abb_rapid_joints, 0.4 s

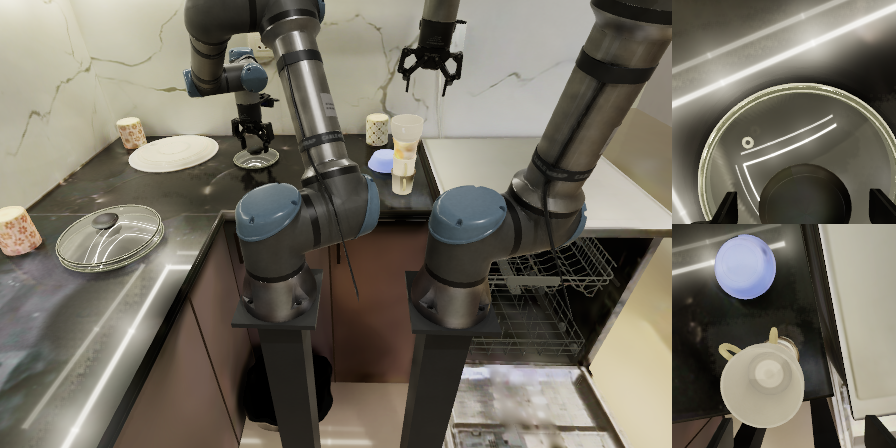R joints -72 -79 -107 -80 93 28, 442 -147 285, 4 8 -100, -17 -98 -8, 87. L joints -62 -126 -88 -57 90 48, 655 376 33, -1 0 -100, -34 -94 0, 87. Camera -560 5 579, 82 7 -57, 7 -100 -3
T_ROB_R: MoveAbsJ [-71.8,-79.4,-107.2,-80.1,93.5,28.0], vmax, fine, tool0;
T_ROB_R: g_MoveTo 87.2;
T_ROB_L: MoveAbsJ [-61.7,-125.7,-87.7,-57.0,90.4,48.1], vmax, fine, tool0;
T_ROB_L: g_MoveTo 87.0;

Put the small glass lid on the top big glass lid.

T_ROB_L: g_MoveTo 47.2;
